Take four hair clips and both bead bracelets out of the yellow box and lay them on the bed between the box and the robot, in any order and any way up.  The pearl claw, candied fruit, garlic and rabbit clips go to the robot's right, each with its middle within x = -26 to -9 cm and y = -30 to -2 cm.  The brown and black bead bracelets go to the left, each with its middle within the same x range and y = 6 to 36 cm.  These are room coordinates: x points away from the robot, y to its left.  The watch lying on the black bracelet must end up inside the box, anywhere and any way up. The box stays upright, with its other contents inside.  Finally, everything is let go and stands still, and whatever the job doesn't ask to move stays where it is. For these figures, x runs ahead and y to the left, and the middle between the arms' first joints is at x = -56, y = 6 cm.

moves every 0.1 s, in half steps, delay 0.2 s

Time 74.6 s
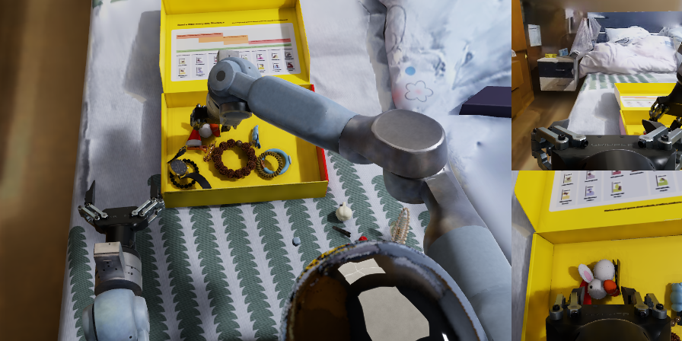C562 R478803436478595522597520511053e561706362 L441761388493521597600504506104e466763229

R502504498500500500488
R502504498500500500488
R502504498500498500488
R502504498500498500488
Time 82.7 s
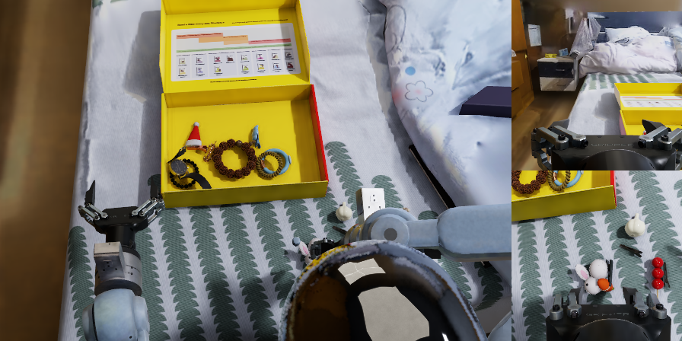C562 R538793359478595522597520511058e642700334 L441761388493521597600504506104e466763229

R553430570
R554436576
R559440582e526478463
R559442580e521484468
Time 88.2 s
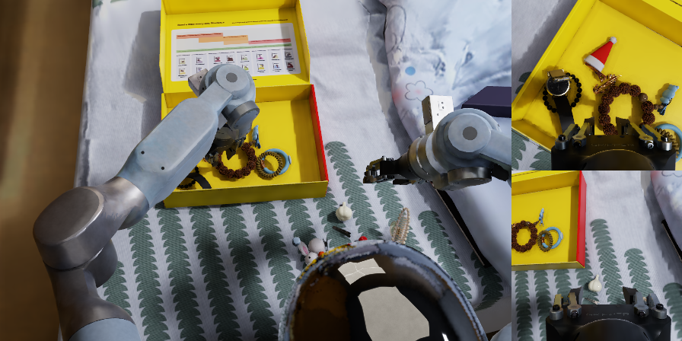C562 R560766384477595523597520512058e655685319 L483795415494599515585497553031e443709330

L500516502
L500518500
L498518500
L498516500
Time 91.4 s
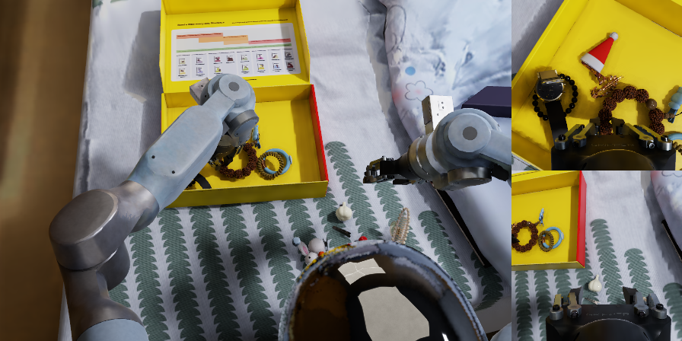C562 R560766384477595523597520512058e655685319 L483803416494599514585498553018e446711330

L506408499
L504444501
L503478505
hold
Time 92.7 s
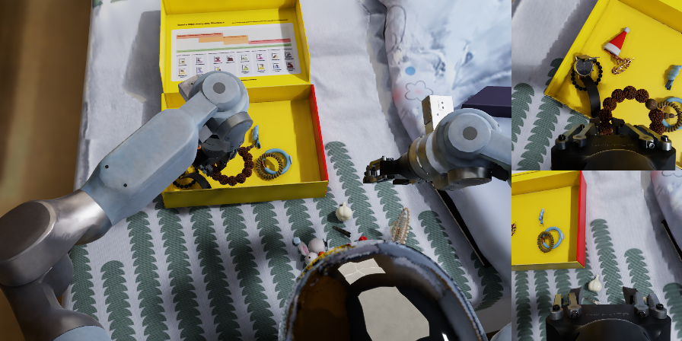C562 R560766384477595523597520512058e655685319 L481780399495599515587497550018e427704323

L492496429500506500500
L493500427500508500500
L491502427500508500500e458480465
L491504425500508500500e458474465
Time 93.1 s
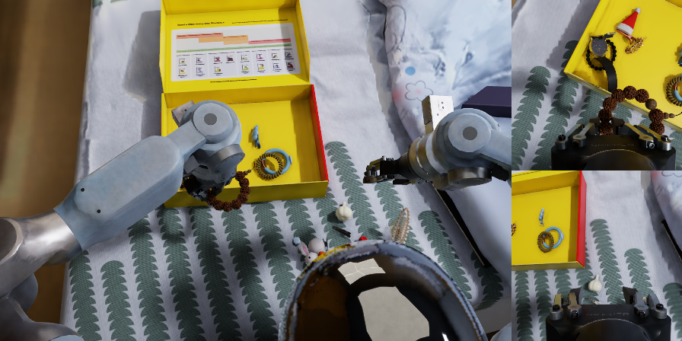C562 R560766384477595523597520512058e655685319 L479779385495599516589497546018e417701316

L489502426500506500500
L490502429500506500500
L493518433502506500500
L493536435500506500500e474492468
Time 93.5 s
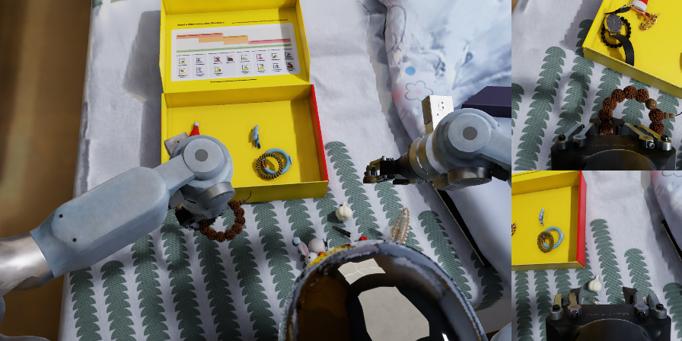C562 R560766384477595523597520512058e655685319 L477779370496599516591497542018e410699308

L493542435498506500500e477490471
L490548457
L497554475
L498556479
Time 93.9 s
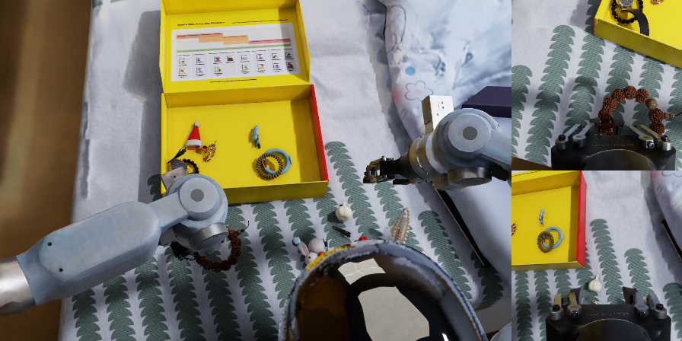C562 R560766384477595523597520512058e655685319 L475786359497599517592496539018e405698302

L495544487500502500500
L496528491e500494502
L497522493e501490506
L496520499
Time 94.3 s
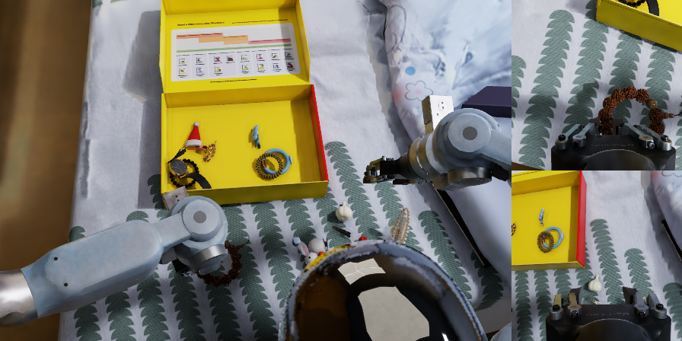C562 R560766384477595523597520512058e655685319 L475795355497599517593496538018e405701301

L498520500
L498518500
L500518500
L500516500
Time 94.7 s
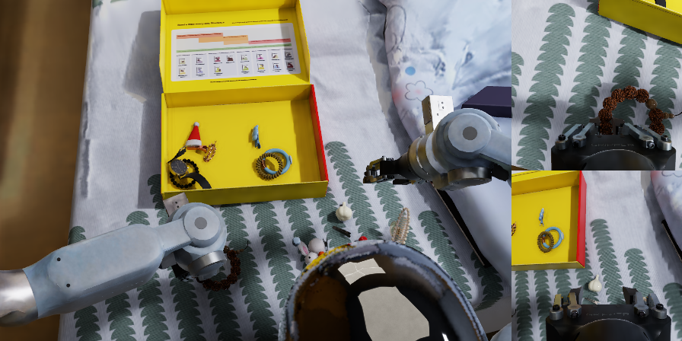C562 R560766384477595523597520512058e655685319 L475799355497599517593496538018e405701301

L500514498
L500512498e503494507
L502510500e502492509
L500504502500500500515
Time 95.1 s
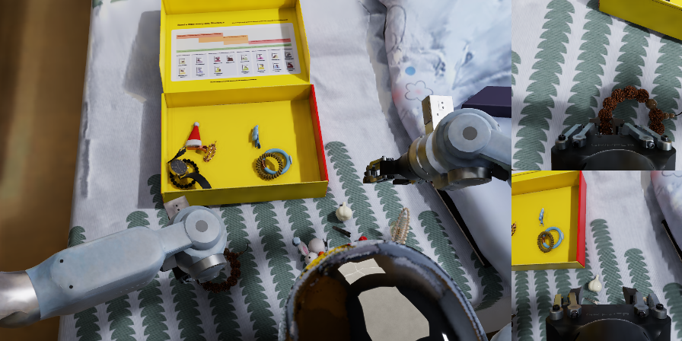C562 R560766384477595523597520512058e655685319 L475802355497599517593496538018e405702301

L500500502500500500515
L500500500500500500512
hold
hold
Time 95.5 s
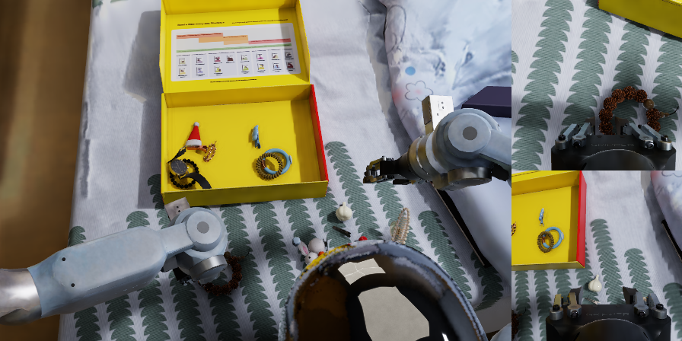C562 R560766384477595523597520512058e655685319 L475803355497599517593496538030e406701302

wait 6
L500472498
L503444495
L505412507502496502500
L505396517501494506500
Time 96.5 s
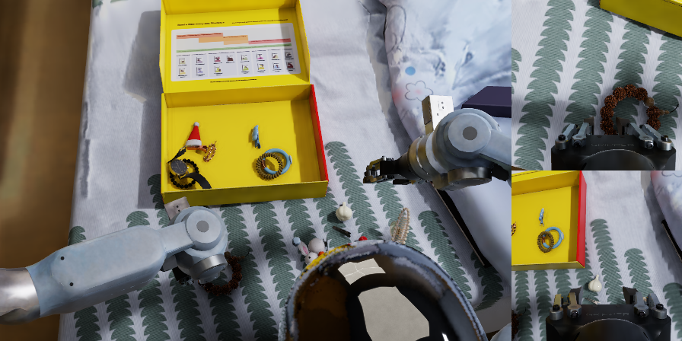C562 R560766384477595523597520512058e655685319 L475800354497599516593497538032e406699303

L503418546503492507500
L501448566502490509500
L494466566500490510500
L493478574500488510518
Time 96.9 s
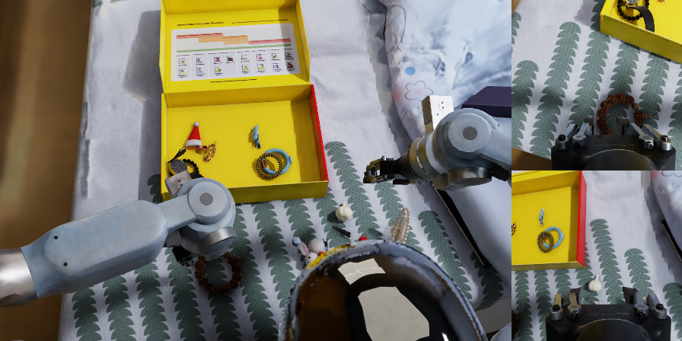C562 R560766384477595523597520512058e655685319 L475784358492599515591501542032e407693307

L490490576500486510518
L490496578500486512513
L488498577500488512500e551486549
L489498575500488512500e553484548
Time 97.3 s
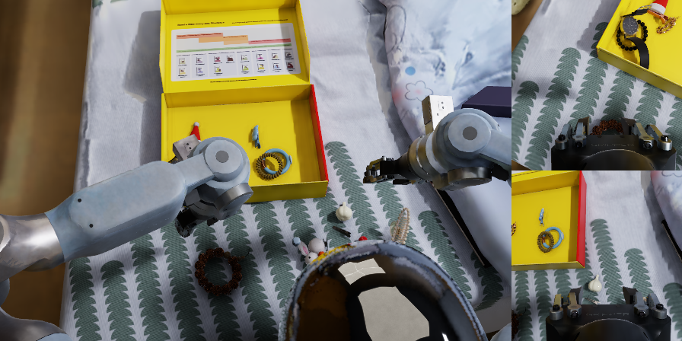C562 R560766384477595523597520512058e655685319 L474780372483598513586509550048e415691316

L485498574500486512500
L489498575498486512500
L486498577498486512500
L484496576500488512500
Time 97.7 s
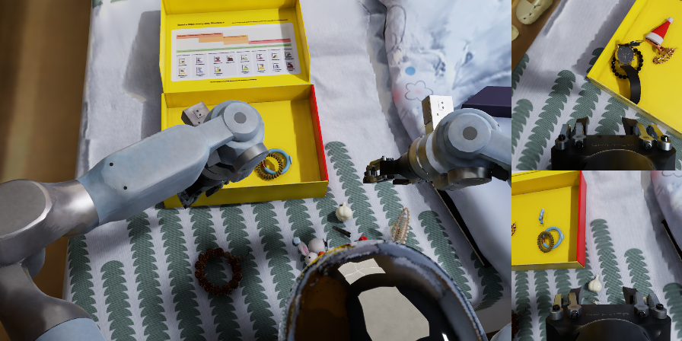C562 R560766384477595523597520512058e655685319 L473780387474596510581516557050e427689326

L483498572500490510500
L485500564500490508500
L487502554499492506500
L489504543499494506500
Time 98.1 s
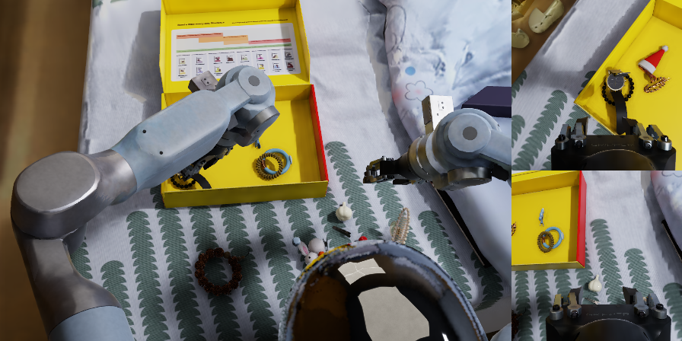C562 R560766384477595523597520512058e655685319 L471779401467594508575522562050e440687334

L490504529499494504500
L492508519
L491512514
L493514513
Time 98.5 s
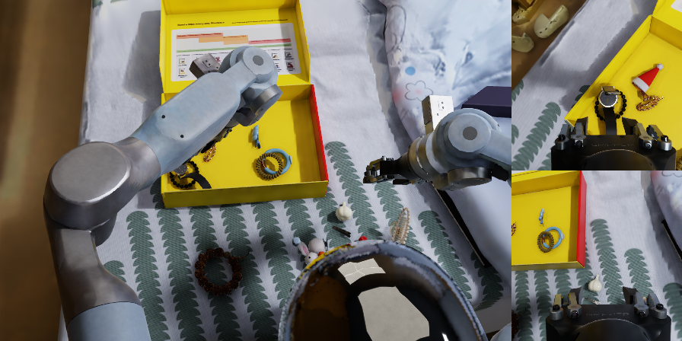C562 R560766384477595523597520512058e655685319 L469779410463593506572524565050e448688337

L494510511
L494510511e506526499
L494510511e507528497
L500514508
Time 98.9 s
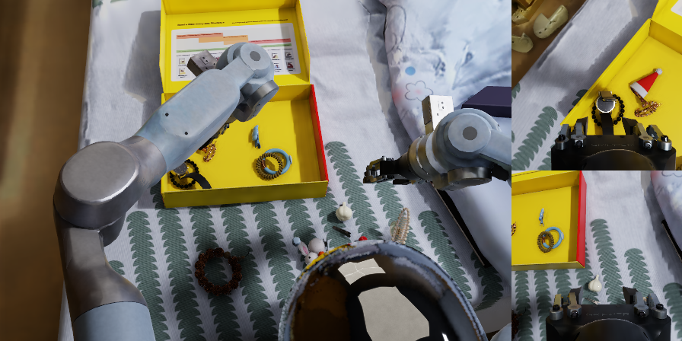C562 R560766384477595523597520512058e655685319 L468781412463593506572524565050e450689337

L499506506
L500504502
hold
hold
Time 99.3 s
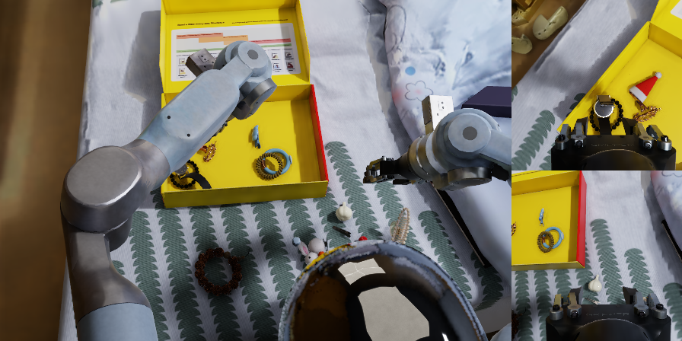C562 R560766384477595523597520512058e655685319 L467783414463593506572525565050e452693337

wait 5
L491520502
L481542502
L472558496e498552489
L470562496e499560485
L479562492
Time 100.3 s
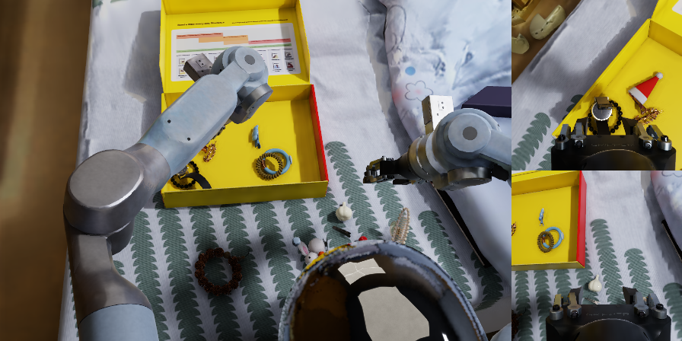C562 R560766384477595523597520512058e655685319 L465788415463593507572524564050e452696337

L476554495
L482536498
L486526497
L494512499500500500494
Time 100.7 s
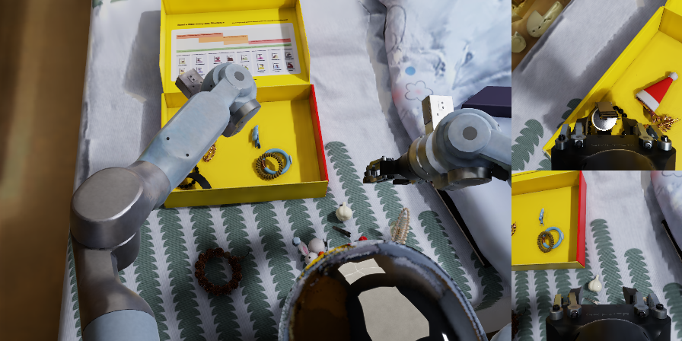C562 R560766384477595523597520512058e655685319 L461799415464593506572524565050e453704335

L496506499500500502494e501512496
L496502499500500502488e501510496
L503502496498500498488
L498500498500500500488
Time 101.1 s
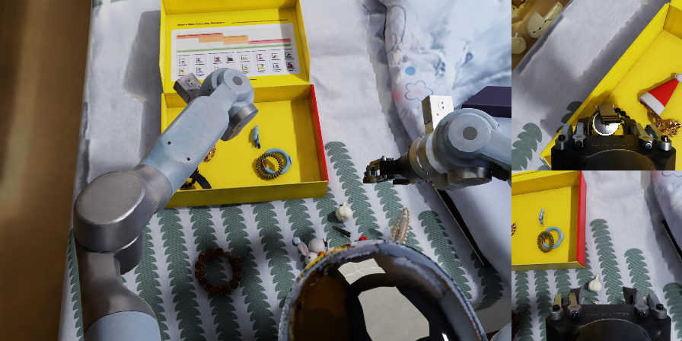C562 R560766384477595523597520512058e655685319 L460801415463593506572525565045e453706335

L498500498500500500488
L496500499500500500494
L496500499500498500494
L506480499500498500494
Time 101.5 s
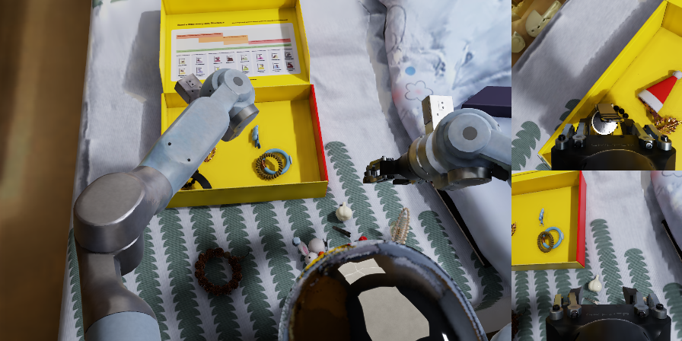C562 R560766384477595523597520512058e655685319 L460801415464593506573524564042e453706334

L517460497500500500504
L524448501
L524448503
L514468503
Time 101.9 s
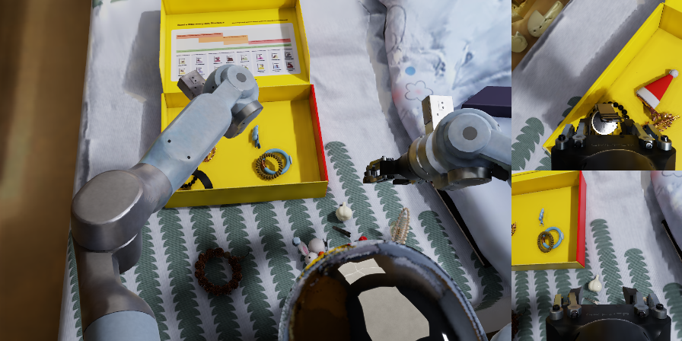C562 R560766384477595523597520512058e655685319 L462797414463593506572525564042e453705335

L504486503
hold
hold
hold
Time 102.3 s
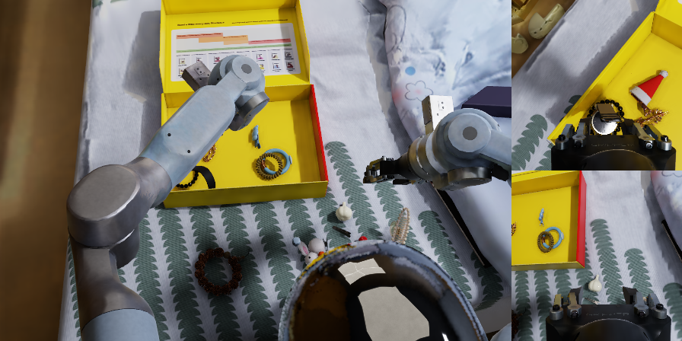C562 R560766384477595523597520512058e655685319 L465792414463593506573524564042e452702335

L520498510501504494500
L543500521502510490500
L559498529504520482500
L563498529506524479500
L557496530506524479500
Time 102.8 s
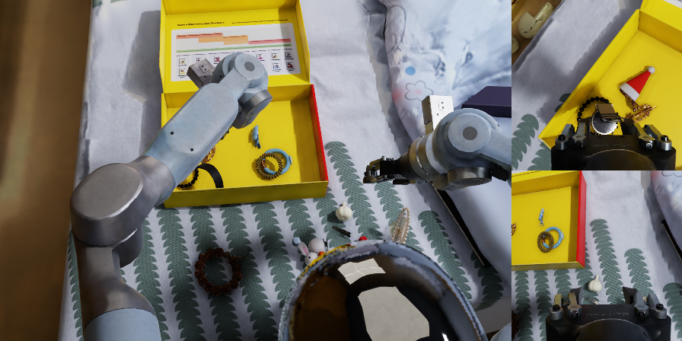C562 R560766384477595523597520512058e655685319 L470792417469595509577520560042e453702336

L556498528504526478500
L550510527506522481500e499516496
L538520522505516485500e507520495
L534528511500512488500
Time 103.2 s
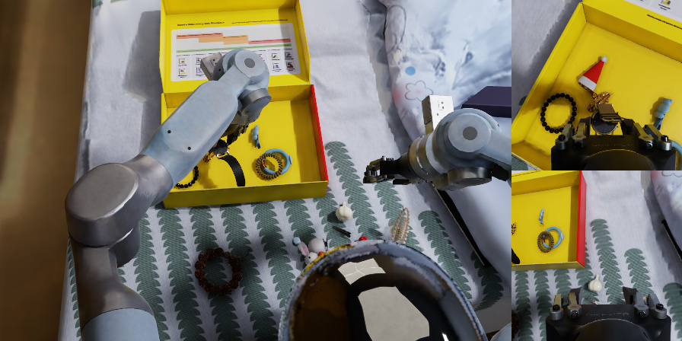C562 R560766384477595523597520512058e655685319 L483792424487598517589504545042e452702335

L522520511502508492500
L513520507
L502524500
L500522498
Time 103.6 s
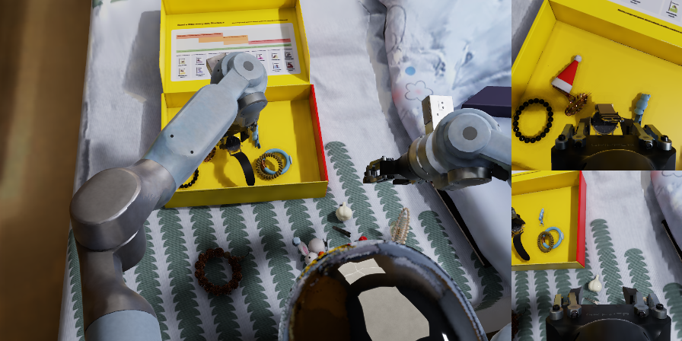C562 R560766384477595523597520512058e655685319 L489796427496598520592496538042e454705335

L500520498
L500518500
L500518498
L500514498
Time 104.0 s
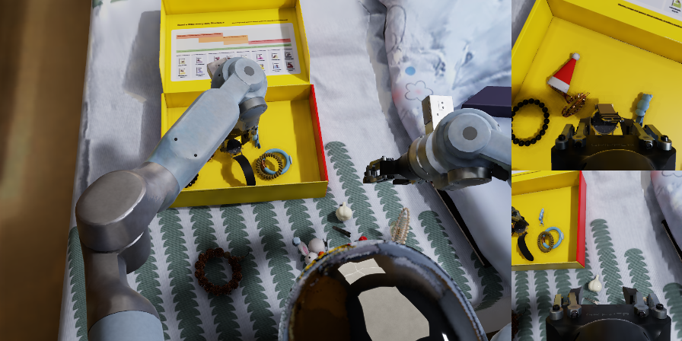C562 R560766384477595523597520512058e655685319 L490800427496598520592496538042e455706335

L500512500
L500510500
L498508498500500502515
L498506498500502502515
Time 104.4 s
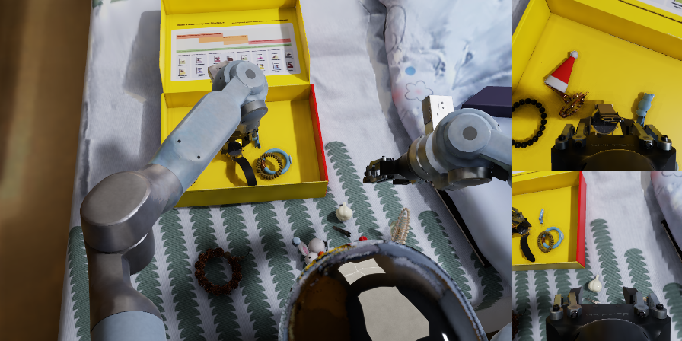C562 R560766384477595523597520512058e655685319 L490802427496598520592496538042e456707335

L500504500500502500512
hold
hold
L496502497
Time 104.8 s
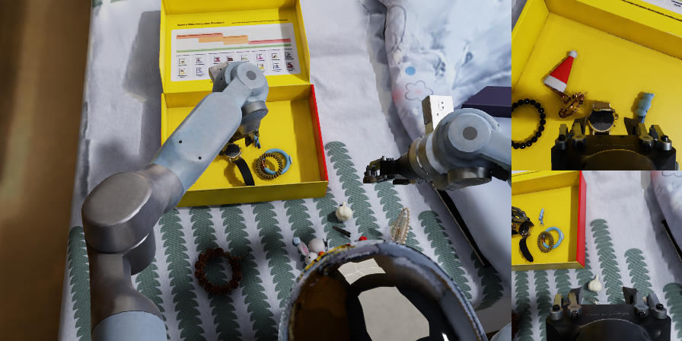C562 R560766384477595523597520512058e655685319 L490802427496598520593496537056e457707335

L496502497
hold
hold
hold
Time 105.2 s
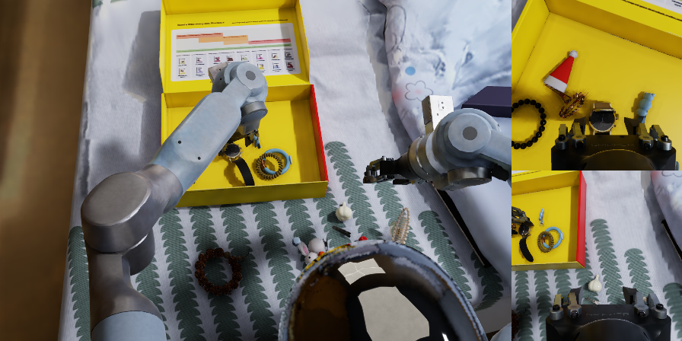C562 R560766384477595523597520512058e655685319 L490803427496598520593496537056e456707335

hold
L501474496
L504446493
L500414488500506498494
L494398480498512498494
L471424474498514498488
L459456471500514498488
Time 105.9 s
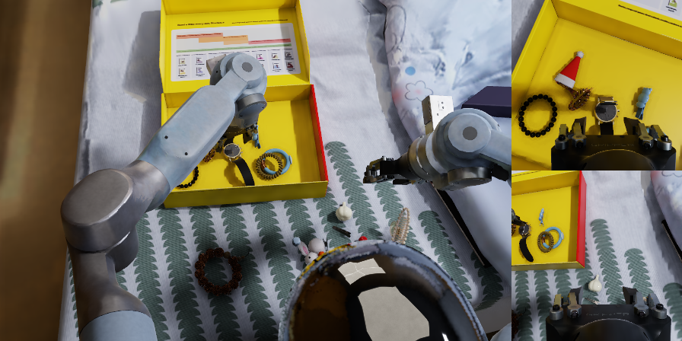C562 R560766384477595523597520512058e655685319 L488792423496598518593497536054e449704334

L450478465498512500488
L453496470498512498488
L458512477500510498488
L459520479498506500488
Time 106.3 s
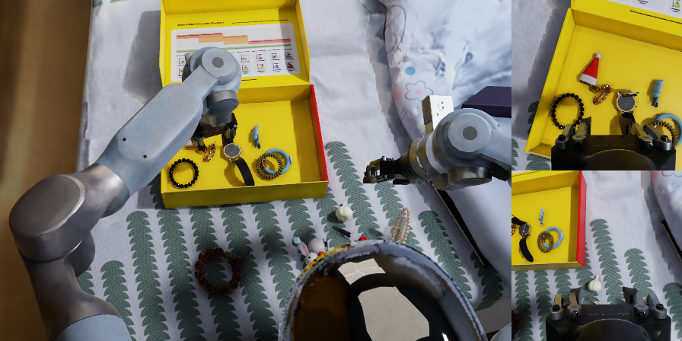C562 R560766384477595523597520512058e655685319 L479784417498598518596497527039e436699330

L471518480498506500490e474486486
L484510489500504500494e483478494
L490512498
L499516504
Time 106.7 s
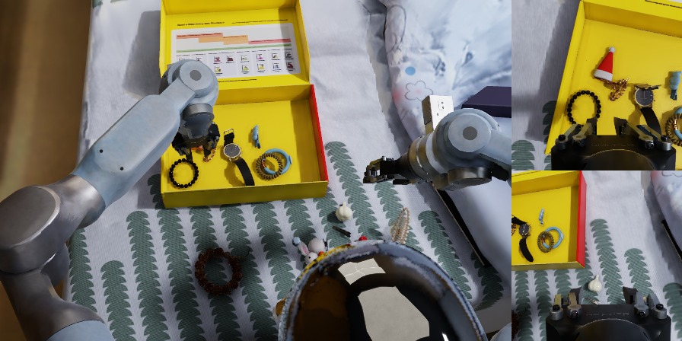C562 R560766384477595523597520512058e655685319 L472787414500599517597496523025e429699326

L497518504
L500518500
L502516500
L502516500498502500500
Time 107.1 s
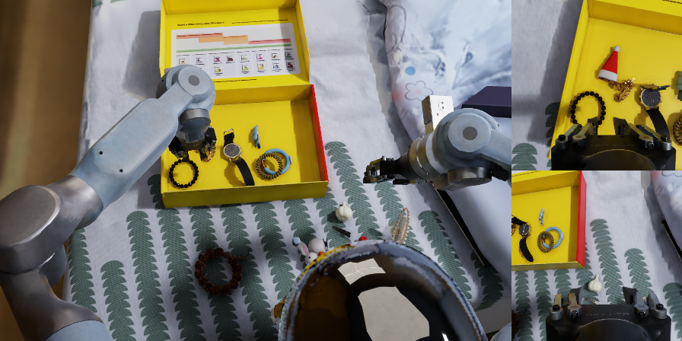C562 R560766384477595523597520512058e655685319 L471790414499599517597497522024e429698326

L502516502e505494505
L500512502e503492505
L499504504
L501498504
